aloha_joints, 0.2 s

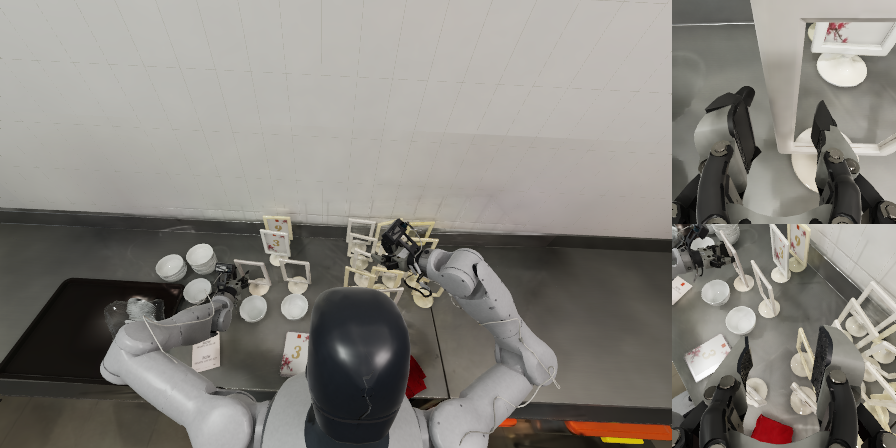R joints 8 -33 42 -113 12 7 67, 428 -100 475, 53 71 -46, 80 -60 0, 51. L joints 152 26 -112 -96 -23 9 36, 546 414 111, 95 -9 -31, -8 -100 4, 42. Camera -60 35 1157, 65 -1 -76, 3 -100 3
[2.659, 0.461, -1.947, -1.677, -0.397, 0.163, 0.634, 0.35, 0.143, -0.571, 0.729, -1.977, 0.216, 0.124, 1.161, 0.42]

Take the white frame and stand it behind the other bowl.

[2.662, 0.463, -1.948, -1.675, -0.398, 0.163, 0.636, 0.43, 0.143, -0.570, 0.728, -1.977, 0.216, 0.124, 1.161, 0.43]
